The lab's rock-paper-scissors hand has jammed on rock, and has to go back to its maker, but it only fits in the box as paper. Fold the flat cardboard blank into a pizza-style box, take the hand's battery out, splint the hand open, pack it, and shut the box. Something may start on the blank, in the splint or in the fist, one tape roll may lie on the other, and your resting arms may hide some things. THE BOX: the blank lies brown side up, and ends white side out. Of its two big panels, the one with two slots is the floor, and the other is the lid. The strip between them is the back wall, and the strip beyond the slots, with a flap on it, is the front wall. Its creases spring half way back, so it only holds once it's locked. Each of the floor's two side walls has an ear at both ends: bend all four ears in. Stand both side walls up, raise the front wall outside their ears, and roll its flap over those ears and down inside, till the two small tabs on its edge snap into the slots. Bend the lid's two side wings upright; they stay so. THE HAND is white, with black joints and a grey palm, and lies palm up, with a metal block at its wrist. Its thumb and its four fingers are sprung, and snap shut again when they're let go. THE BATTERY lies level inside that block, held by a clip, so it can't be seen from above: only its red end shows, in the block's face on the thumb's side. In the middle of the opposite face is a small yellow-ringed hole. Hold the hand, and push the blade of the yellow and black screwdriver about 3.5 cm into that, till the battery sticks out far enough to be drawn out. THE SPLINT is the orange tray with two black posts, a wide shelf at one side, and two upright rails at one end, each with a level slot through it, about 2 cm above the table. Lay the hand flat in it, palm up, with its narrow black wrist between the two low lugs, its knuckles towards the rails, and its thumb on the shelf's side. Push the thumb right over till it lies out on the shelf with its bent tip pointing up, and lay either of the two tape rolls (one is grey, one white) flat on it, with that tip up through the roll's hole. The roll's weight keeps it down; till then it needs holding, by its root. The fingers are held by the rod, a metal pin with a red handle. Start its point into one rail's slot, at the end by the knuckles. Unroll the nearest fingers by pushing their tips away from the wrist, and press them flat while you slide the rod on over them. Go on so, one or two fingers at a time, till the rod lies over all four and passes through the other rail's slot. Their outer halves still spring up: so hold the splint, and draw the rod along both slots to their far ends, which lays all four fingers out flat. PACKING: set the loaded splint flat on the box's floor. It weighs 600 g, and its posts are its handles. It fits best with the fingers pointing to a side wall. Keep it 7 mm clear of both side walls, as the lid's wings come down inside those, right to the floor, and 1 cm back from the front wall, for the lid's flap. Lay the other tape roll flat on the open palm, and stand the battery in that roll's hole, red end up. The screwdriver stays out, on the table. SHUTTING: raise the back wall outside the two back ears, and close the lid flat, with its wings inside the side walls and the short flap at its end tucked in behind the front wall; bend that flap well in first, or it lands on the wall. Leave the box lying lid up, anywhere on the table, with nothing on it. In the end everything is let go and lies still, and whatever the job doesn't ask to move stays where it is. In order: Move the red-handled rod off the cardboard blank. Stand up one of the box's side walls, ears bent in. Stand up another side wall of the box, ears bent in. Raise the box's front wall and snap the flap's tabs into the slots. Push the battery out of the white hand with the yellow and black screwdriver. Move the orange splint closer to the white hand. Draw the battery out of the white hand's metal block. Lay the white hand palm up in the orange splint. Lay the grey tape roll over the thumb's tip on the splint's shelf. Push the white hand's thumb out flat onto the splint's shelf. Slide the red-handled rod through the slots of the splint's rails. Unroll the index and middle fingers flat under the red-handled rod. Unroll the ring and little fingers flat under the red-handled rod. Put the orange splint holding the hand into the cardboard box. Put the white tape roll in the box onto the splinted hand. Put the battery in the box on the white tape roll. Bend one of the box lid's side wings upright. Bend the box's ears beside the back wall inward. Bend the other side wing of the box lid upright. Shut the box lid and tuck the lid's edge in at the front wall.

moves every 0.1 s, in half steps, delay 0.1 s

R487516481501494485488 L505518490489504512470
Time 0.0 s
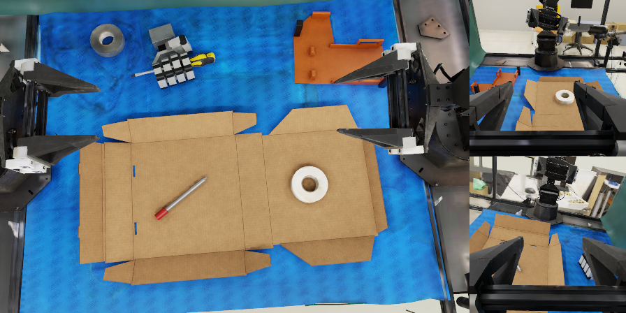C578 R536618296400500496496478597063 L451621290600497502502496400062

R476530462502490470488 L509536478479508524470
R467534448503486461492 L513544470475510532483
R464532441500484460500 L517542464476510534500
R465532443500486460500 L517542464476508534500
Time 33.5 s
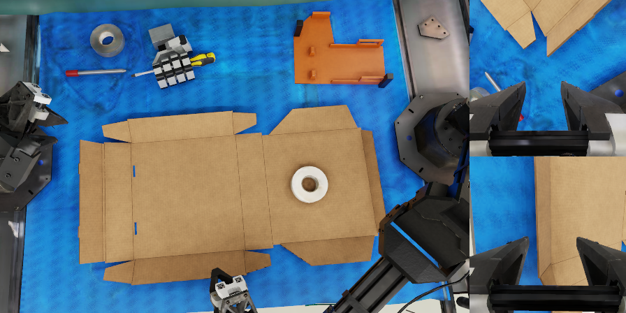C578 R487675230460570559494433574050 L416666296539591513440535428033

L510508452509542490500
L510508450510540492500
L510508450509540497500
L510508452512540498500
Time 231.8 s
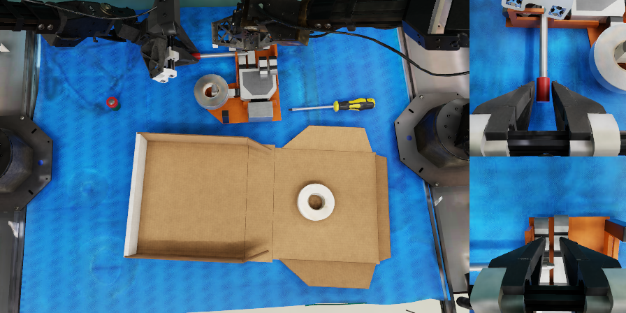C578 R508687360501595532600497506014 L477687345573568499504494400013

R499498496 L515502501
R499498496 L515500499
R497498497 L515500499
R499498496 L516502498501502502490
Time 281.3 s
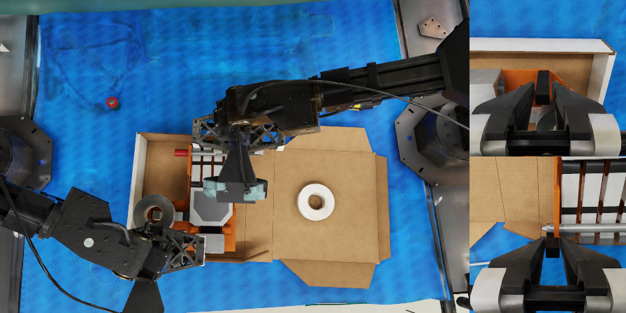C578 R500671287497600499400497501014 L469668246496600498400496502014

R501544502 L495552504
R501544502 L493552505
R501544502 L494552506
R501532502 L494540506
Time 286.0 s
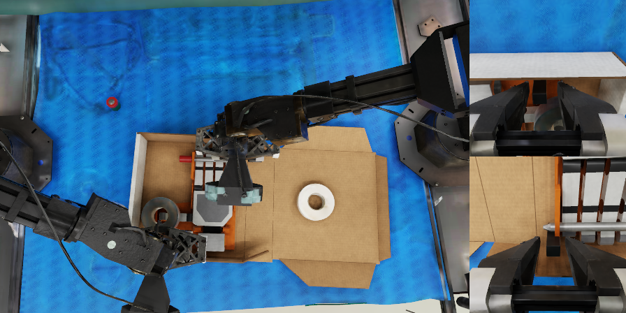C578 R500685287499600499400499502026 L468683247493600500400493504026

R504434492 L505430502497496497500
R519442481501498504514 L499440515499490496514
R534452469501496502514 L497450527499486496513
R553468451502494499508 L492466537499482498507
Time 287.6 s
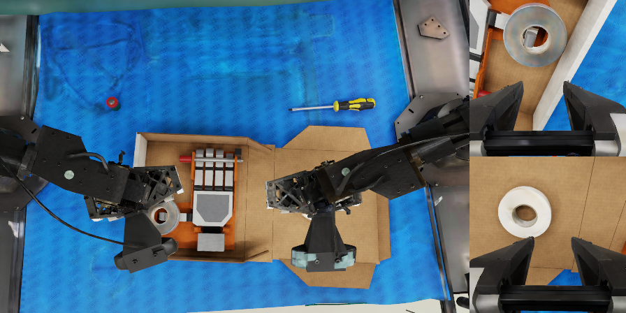C578 R531675263496600499400496494039 L456670270492600498407492464039

R513556495 L472498563499464498500
R510532499 L472500563499462498500
R509518501 L472502563499460498500
R511514500 L471502561500460500500
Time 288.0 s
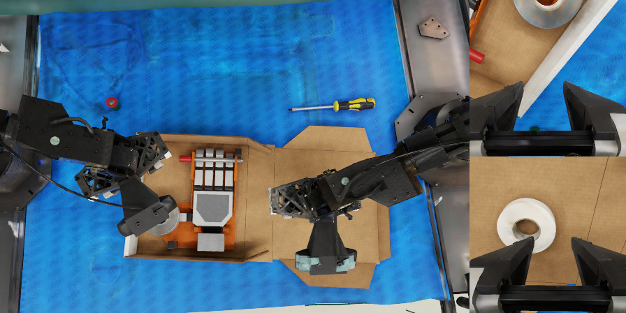C578 R532681261495600499400495493039 L451670280493600496417492444039

R510512499 L469502562500460500500
R508514499 L471502561499460498500
R511512500 L471502561499458498500
R511512500 L471502561499456498500
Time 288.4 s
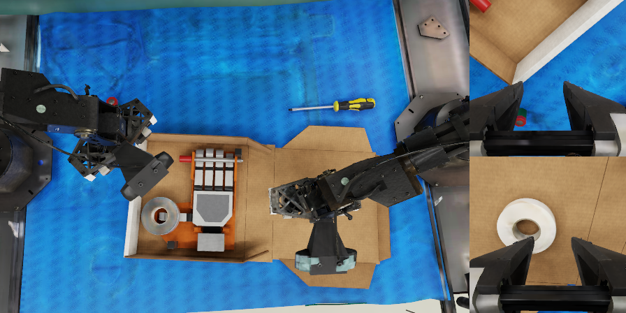C578 R532681261495600499400495493039 L446670291495600495433493426039

R508512499 L470502559499456498500
R508512499 L471504561499456498500
R508512499 L471504561500456500500
R508512499 L471504561500454500500
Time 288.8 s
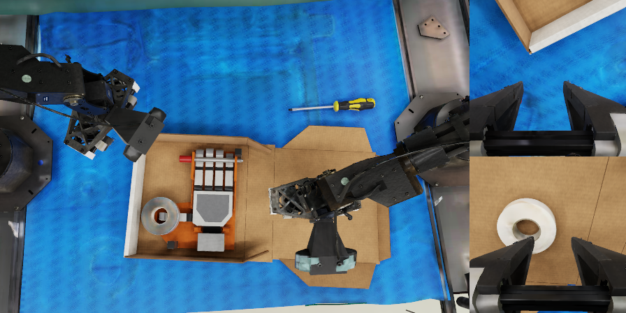C578 R532681261495600499400495493039 L441670301497600494455493411039

R508512499 L469504562502454499500
R508510499 L469502562501454497500
R506506500 L471506557501458497500
R504502501 L475510549500464500500
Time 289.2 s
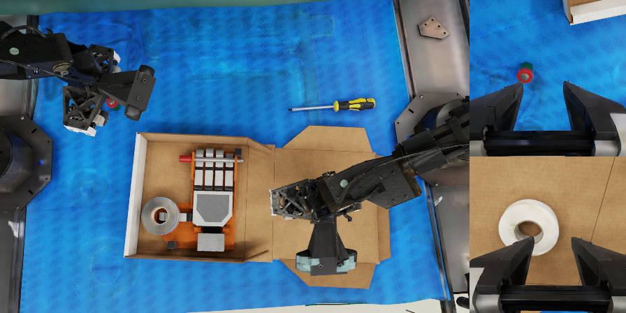C578 R533683261497600500400497492039 L436670311500600494481494402039

L483510536500474500500
L490520520500484500500
L495528510500492500500
L495530504
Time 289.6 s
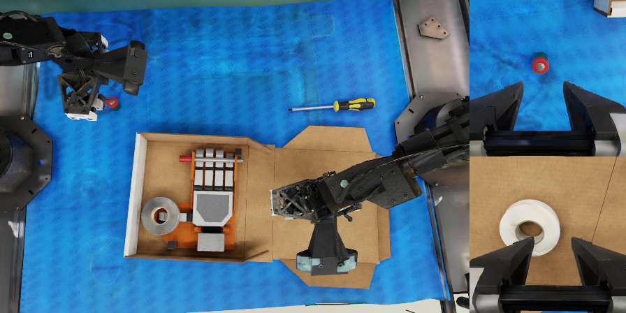C578 R533683261497600500400497492039 L433671317502600495494495400039

L495528504
L495526504
L497524503499496503500
L496526501
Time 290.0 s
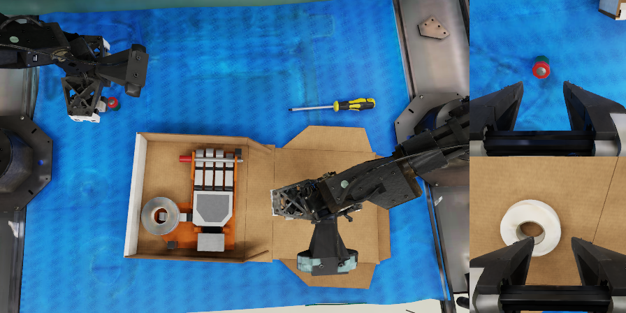C578 R534683261497600500400497492039 L433675317503600495495495400039

L494524502
L494518502
L497512503
L497508503
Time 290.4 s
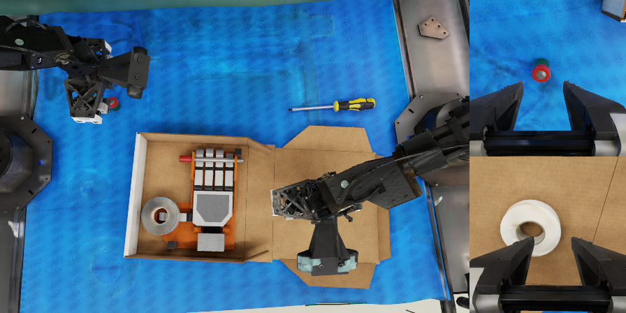C578 R534683261497600500400497492039 L433677317503600495495495400039

L496508501
L496508501
L496508501
L496508501
L496508501
L497504503
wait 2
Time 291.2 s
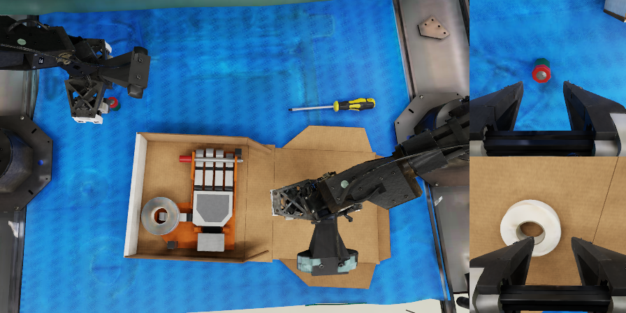C578 R534683261497600500400497492039 L433678317502600495496495400039

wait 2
R501508502 L501508502
R499516504 L499516503
R499524504497500499500 L499524503
R500530506 L499526503
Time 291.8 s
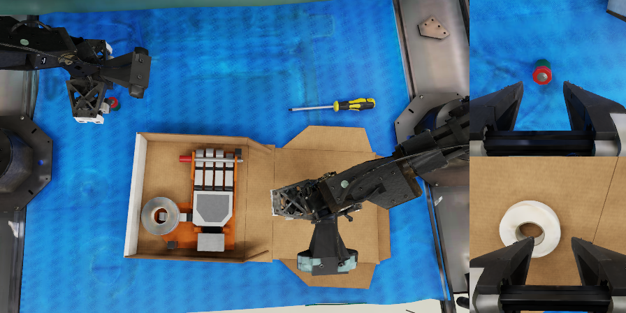C578 R534684261496600500400496492039 L432680318502600494497495400039

R501528508 L501522502
R501526508 L501520502
R500524506 L500518500
R500522506 L499518498
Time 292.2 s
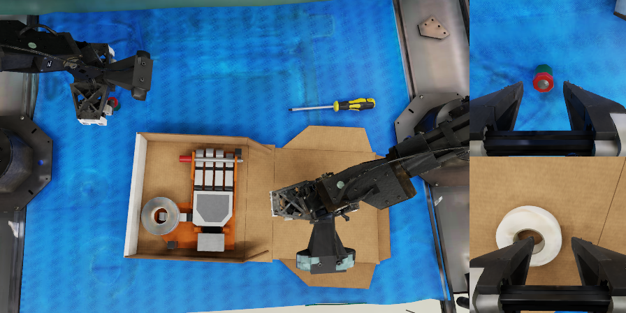C578 R534688261497600499400496491039 L432683318502600494497495400039

R500520506 L500514500
R500518506 L499514498
R500518506 L500512500
R500514506 L500510500
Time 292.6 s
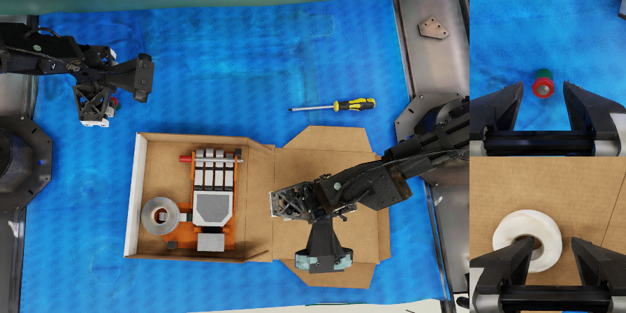C578 R534690261497600499400496491039 L432686318502600495497495400039

R500510506 L499504498
R500506506501502497461 L499502498499502503460
R500506506501502497461 L499500498499502503460
R500506506501502497475 L500500500500502500476
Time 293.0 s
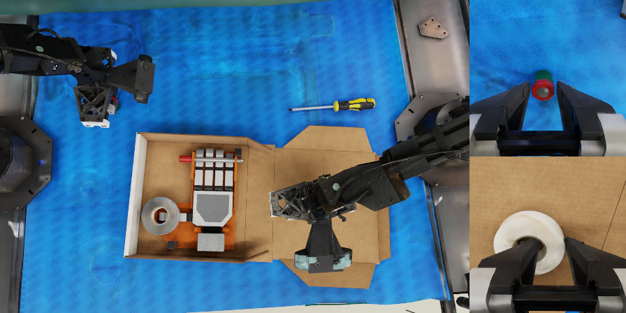C578 R534691261497600499400497492026 L432687318501600494497494400023

R500506506500502500476 L502500499500502500478
R500506506500502500476 L502500499500502500478
R500506506 L502500499500502500478
R500506506
R500506506
R500504506
R500504506
R500504506
R500504506
R500504506
R500504506
R500504506
R500504506
R500504506
R500504506
R500504506
R500504506
R498476507 L501474502
R498448507 L501450502
R496428506 L503428503
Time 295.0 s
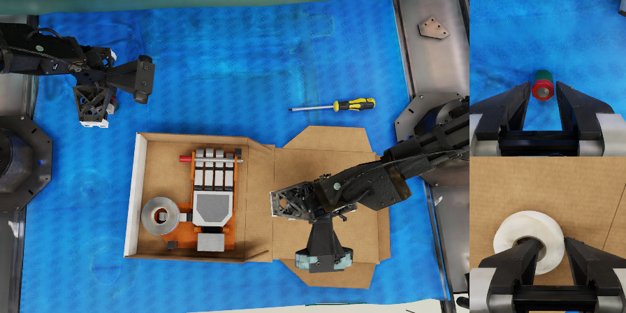C578 R535690261498600499400498492025 L432685318500600493497493400023

R486418503 L506420504
R478430504501512502490 L508420504
R472442504501520502490 L506420504
R462462505500532500490 L505446502
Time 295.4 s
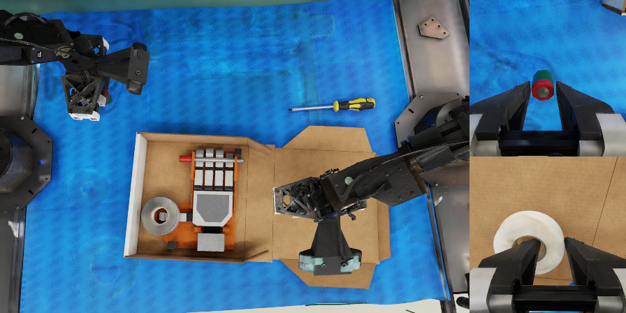C578 R534679262499600500400499495025 L432674318499600493497493400023

R453474506501538502490 L505470502
R448486508500544500490 L505484502
R445494507500546500490 L506488504
R445496507500546500490 L508488504
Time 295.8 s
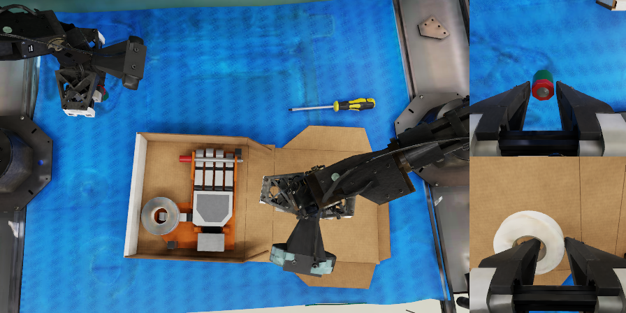C578 R527675263499600501402499518025 L432670318499600493497493400023

R445498507502546499490 L506490504
R445496507503546501490 L506490504
R445496507501546502490 L506490504
R443494507501544502490 L505490502
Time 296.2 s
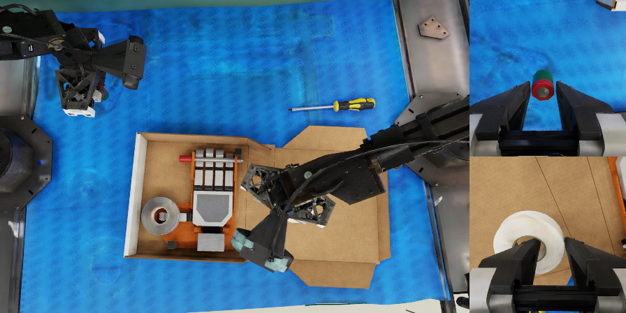C578 R518675264501600502411500545025 L432669318499600493497493400023

R444496509501544502490 L505490502
R446494509501544504490 L505490502
R445494507501544504490 L506490504
R445494507501544504490 L505490502
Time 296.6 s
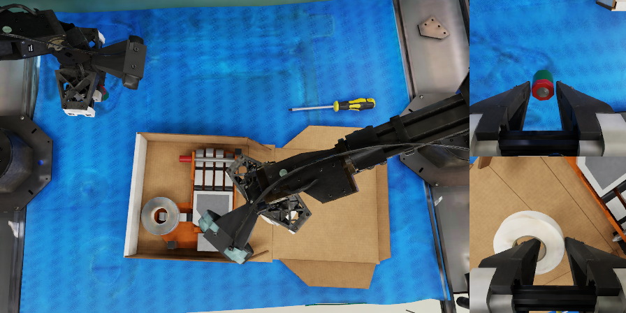C578 R510675266501600503427499568025 L432669318499600493497493400023

R444492509501544504490 L503492503
R445492511501544504490 L503494503
R443492512501544504490 L503494503
R442492510500544506490 L503494503
